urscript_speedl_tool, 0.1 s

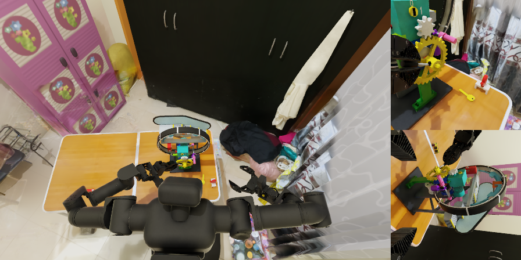R 241 1193 439, -73 26 63, 65 0 76, 105. L -105 1281 522, 70 57 43, -42 81 -40, 12. Camera 1521, 2 85 52, 100 -2 0

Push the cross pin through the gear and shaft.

speedl(in_tool([0.000, 0.000, 0.000, 0.00, 0.00, 0.00]), a=5) # right
rq_move(1) # right
speedl(in_tool([0.008, -0.004, 0.027, 0.00, 0.00, 0.00]), a=5) # left
rq_move(255) # left
